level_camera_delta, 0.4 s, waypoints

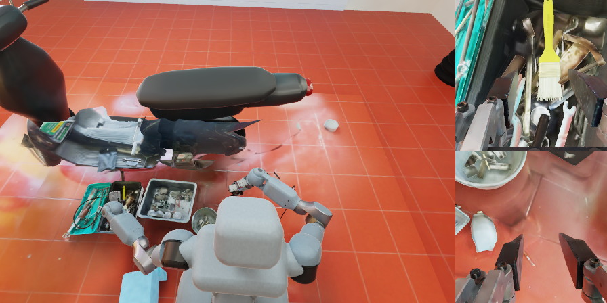R 26 1262 493, -48 88 3, -34 -22 91, 36. L -727 1335 459, -37 82 44, 92 27 27, 48. Camera 1512, 0 84 54, 100 -1 0

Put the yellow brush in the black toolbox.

done
